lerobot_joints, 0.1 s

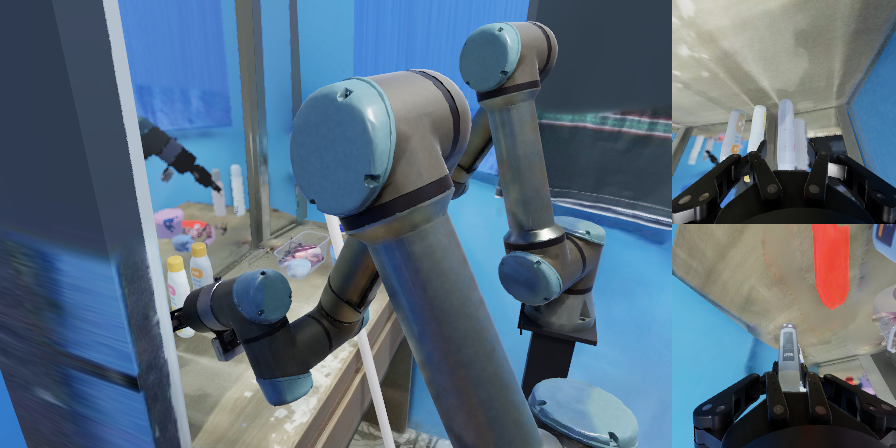R joints 65 -70 130 -195 -101 12, 567 -462 98, 53 -46 -71, 66 75 0, 36. L joints 73 -59 125 -217 -90 0, 668 220 123, 83 -24 -50, 28 96 0, 67. Camera 92 791 645, 36 -84 -41, -92 -40 0
{"right_j1.pos": 64.6, "right_j2.pos": -69.9, "right_j3.pos": 130.5, "right_j4.pos": -194.8, "right_j5.pos": -101.4, "right_j6.pos": 11.7, "right_grip.pos": 41, "left_j1.pos": 73.2, "left_j2.pos": -59.0, "left_j3.pos": 125.0, "left_j4.pos": -216.6, "left_j5.pos": -89.9, "left_j6.pos": 0.3, "left_grip.pos": 77}

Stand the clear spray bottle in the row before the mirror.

{"right_j1.pos": 64.6, "right_j2.pos": -72.4, "right_j3.pos": 130.1, "right_j4.pos": -192.0, "right_j5.pos": -101.4, "right_j6.pos": 11.7, "right_grip.pos": 0, "left_j1.pos": 73.2, "left_j2.pos": -59.0, "left_j3.pos": 125.0, "left_j4.pos": -216.6, "left_j5.pos": -89.9, "left_j6.pos": 0.3, "left_grip.pos": 77}
